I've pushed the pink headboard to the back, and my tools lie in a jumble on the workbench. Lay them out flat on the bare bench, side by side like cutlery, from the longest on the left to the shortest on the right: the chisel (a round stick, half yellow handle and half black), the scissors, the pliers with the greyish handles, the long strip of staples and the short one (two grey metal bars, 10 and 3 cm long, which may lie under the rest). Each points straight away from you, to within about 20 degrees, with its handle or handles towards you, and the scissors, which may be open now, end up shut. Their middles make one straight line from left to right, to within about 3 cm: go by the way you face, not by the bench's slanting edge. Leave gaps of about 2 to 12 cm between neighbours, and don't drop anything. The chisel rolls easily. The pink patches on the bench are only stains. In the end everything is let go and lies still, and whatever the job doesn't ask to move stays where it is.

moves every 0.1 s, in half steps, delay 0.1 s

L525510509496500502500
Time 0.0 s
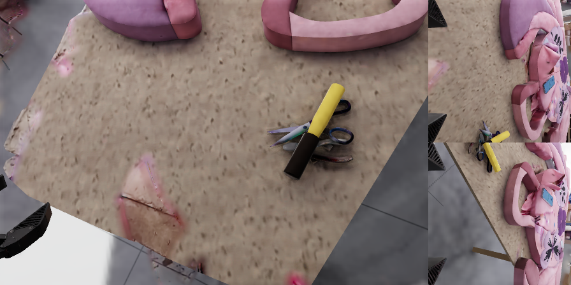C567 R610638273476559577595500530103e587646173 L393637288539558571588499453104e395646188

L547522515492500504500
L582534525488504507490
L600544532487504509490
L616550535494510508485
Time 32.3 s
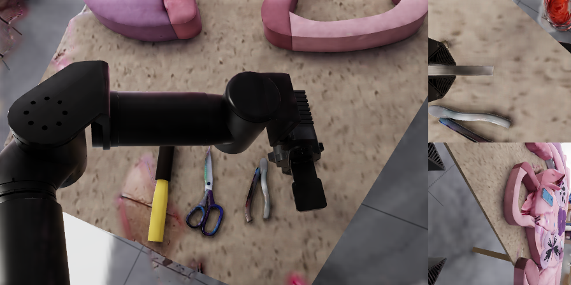C567 R610638273476559577595500530103e587646173 L498705304500600501400500498013e424600289

L491548479498520502490e506530498
L499544488498508500490
L501536488
L500520494498500500514
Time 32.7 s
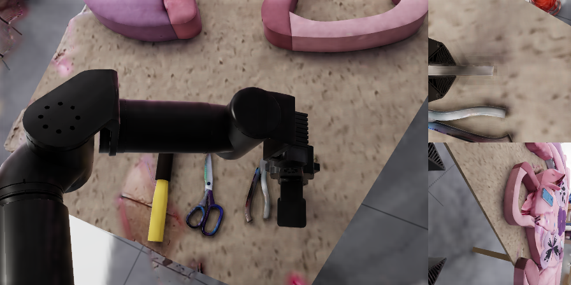C567 R610638273476559577595500530103e587646173 L497712303500600501400500507013e425603289

L500510494498500500513
L502504496500500500511
L502502494
L502502494
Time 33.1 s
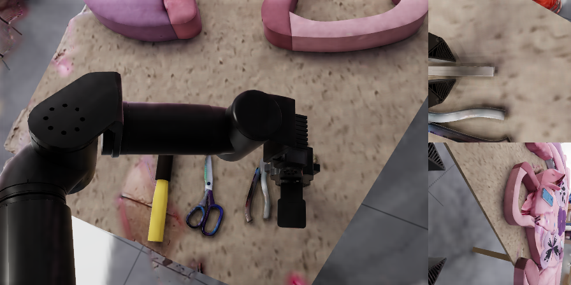C567 R610638273476559577595500530103e587646173 L497713303500600501400500506024e425604289

L500502496
L500502496
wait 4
L500478500
L500454502
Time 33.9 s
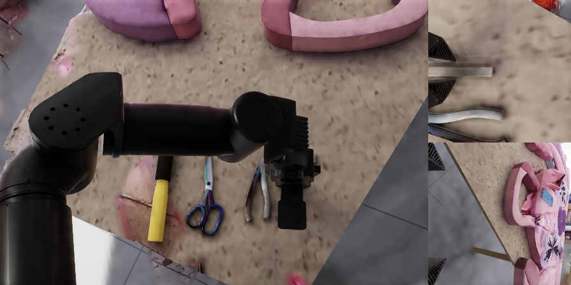C567 R610638273476559577595500530103e587646173 L497713301499600500400499507024e425603289

L514436527502478498514
L525430545502458498514
L540444560502452498522
L548462571502450498515
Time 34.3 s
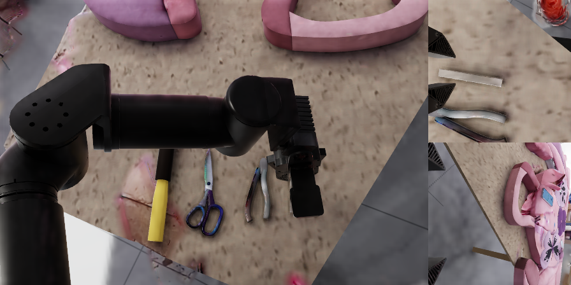C567 R610638273476559577595500530103e587646173 L500702307499600500401499487037e425601289

L546478561500460498510
L537488544500472500500
L519494523500484500500
L510496505e504510498
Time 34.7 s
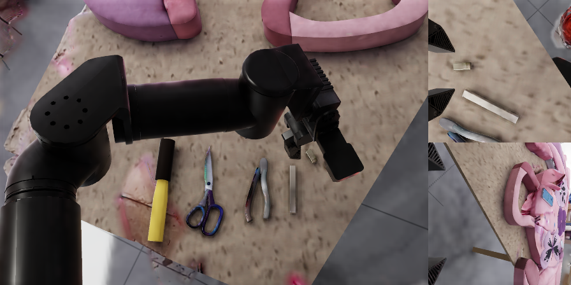C567 R610638273476559577595500530103e587646173 L507698317499600500407499463049e431601290

hold
hold
L498500504
L498498504
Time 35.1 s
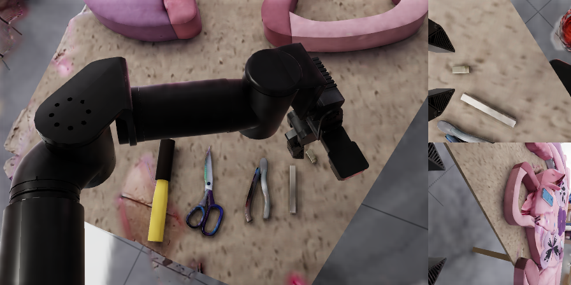C567 R610638273476559577595500530103e587646173 L508698317500600500408500462049e432603290

L498498504
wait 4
L500516502500500500491
L502534504500500500491
L502550498500500500488
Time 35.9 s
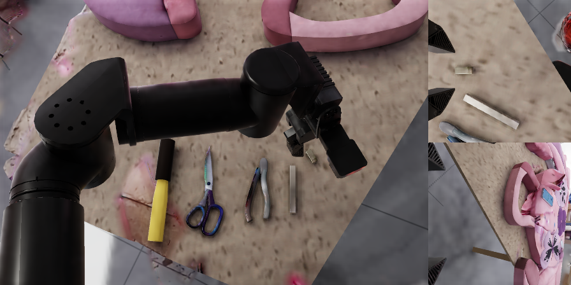C567 R610638273476559577595500530103e587646173 L508699319500600500408500461045e432604290

L502556494500500500493
L502556494
L502552494
L502540492
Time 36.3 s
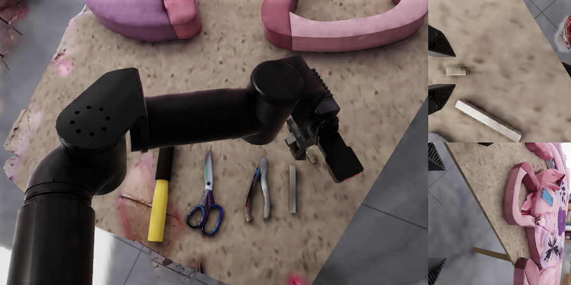C567 R610638273476559577595500530103e587646173 L508709319501600501408501460037e434609289

L502532492e508532492
L502518496498502502463e504524494
L504508492496500500463
L504502496500500500474
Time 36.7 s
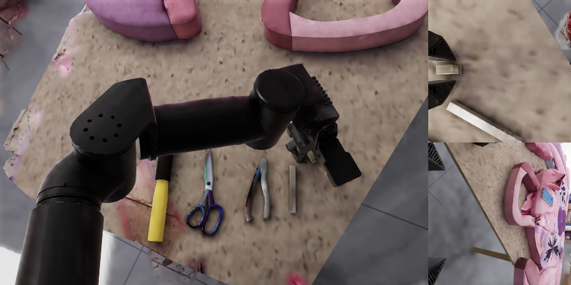C567 R610638273476559577595500530103e587646173 L507714319500600500408500461020e436613288

L502502496500502500489
L502502496500502500489
L500502496500500500489
L500490498
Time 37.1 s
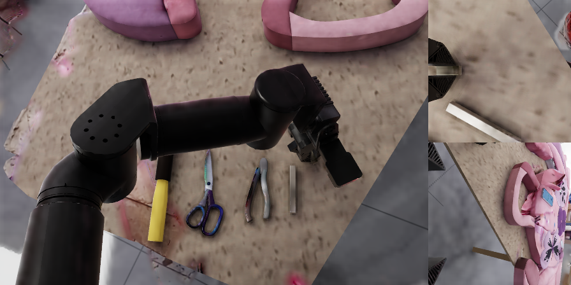C567 R610638273476559577595500530103e587646173 L508714319500600500408500461012e436613288

L500478498
L500460502
L502448504
L502450506
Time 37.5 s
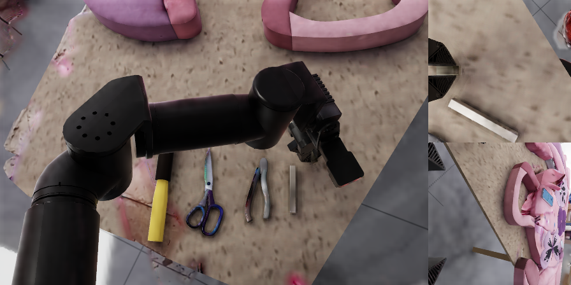C567 R610638273476559577595500530103e587646173 L508710317499600500408499461012e435611288

L500456506
L500474504
L500488504e494504498
Le496508498
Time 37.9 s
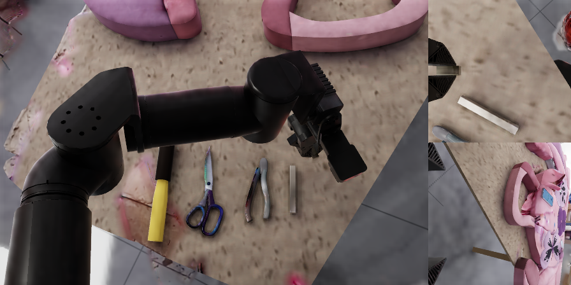C567 R610638273476559577595500530103e587646173 L508703318499600501408500461012e433608289

hold
hold
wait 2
L505496480500512500490
L507494457500524500490
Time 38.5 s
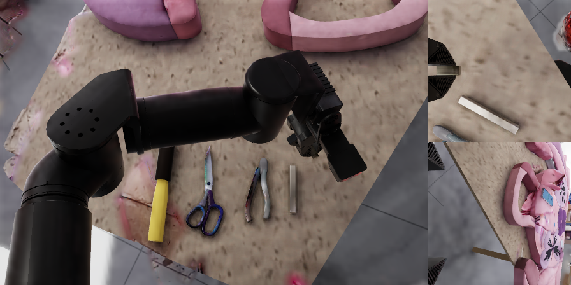C567 R610638273476559577595500530103e587646173 L508703317500600500407500462012e432608289

L510496431500540500490
L511498417500548500490
L511518423500548500490
L508536435500544500490
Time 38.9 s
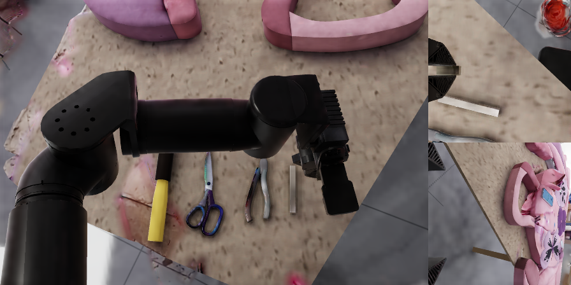C567 R610638273476559577595500530103e587646173 L511703302501600500400501494012e432608289

L504548460500528502490
L503552480498512502490
L502542494e510536491
L500532496e503534490
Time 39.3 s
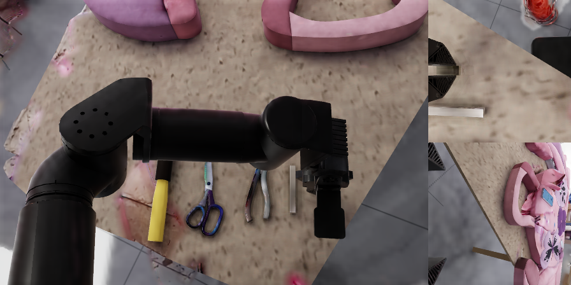C567 R610638273476559577595500530103e587646173 L511711298500600500400500507012e434610289

L504518494498500498514
L500508498500500500513
L500500500500500500511
hold
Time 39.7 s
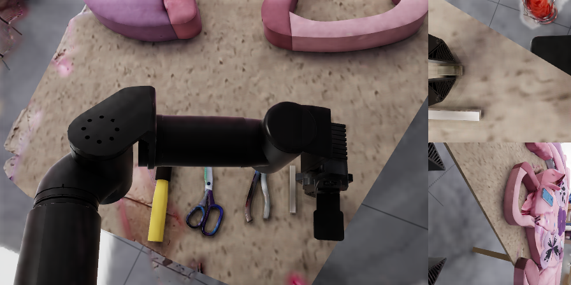C567 R610638273476559577595500530103e587646173 L511714297500600500400500507023e434613288

hold
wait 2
L500474500
L500450500
L487418513502500500520
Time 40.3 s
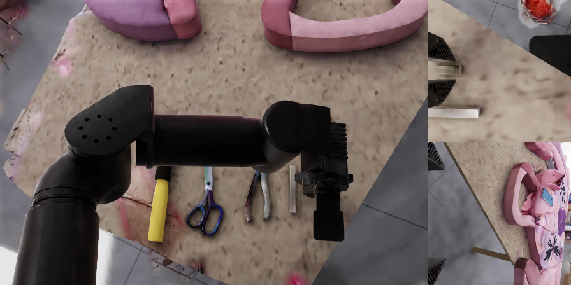C567 R610638273476559577595500530103e587646173 L511711296499600499400500507024e433612288

L467402522502500500520
L438402538502500498540
L417410547502500498540
L407428552502498500540
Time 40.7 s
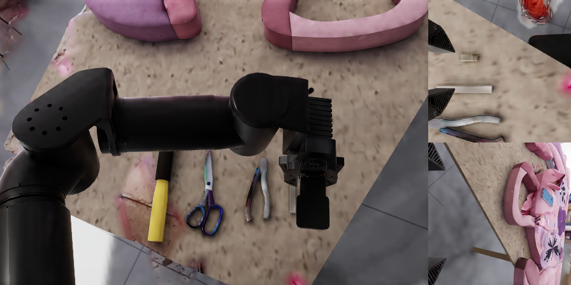C567 R610638273476559577595500530103e587646173 L500691301500600498400500509064e421602288

L413440549504498500539
L430456538502498500527
L446466529502498500515
L473482518502498500505
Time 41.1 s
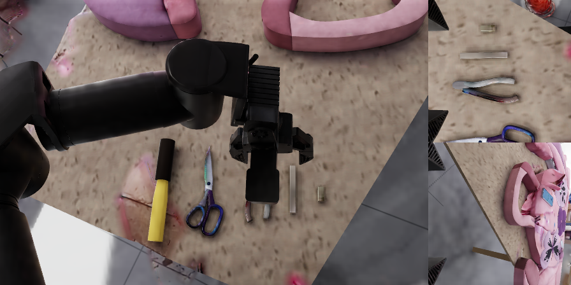C567 R610638273476559577595500530103e587646173 L486682308500600499400500508103e410596286

L490494509
hold
hold
hold
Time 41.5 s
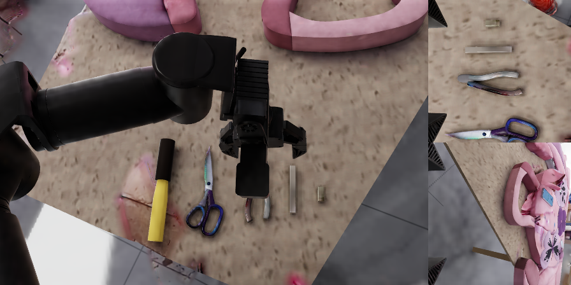C567 R610638273476559577595500530103e587646173 L485681309500600500400500507103e408595285

hold
hold
hold
hold
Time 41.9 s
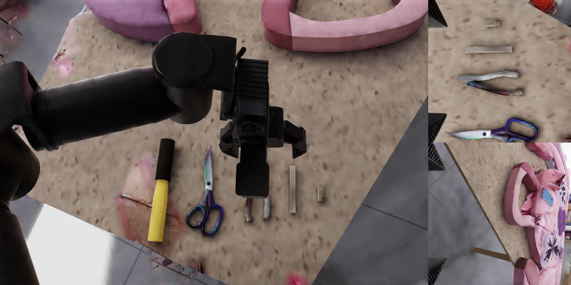C567 R610638273476559577595500530103e587646173 L485681309500600500400500507103e408595285

hold
hold
hold
hold
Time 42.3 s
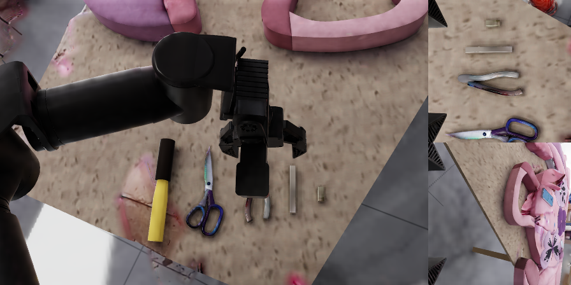C567 R610638273476559577595500530103e587646173 L485681309500600500400500507103e408595285

hold
hold
hold
hold
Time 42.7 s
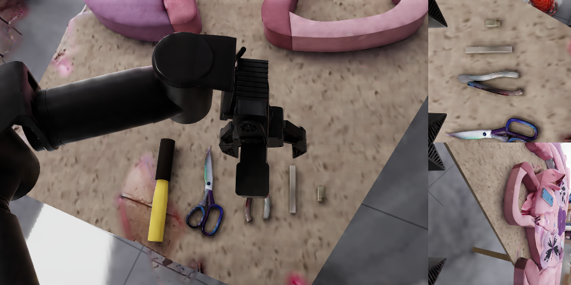C567 R610638273476559577595500530103e587646173 L485681309500600500400500507103e408595285

done
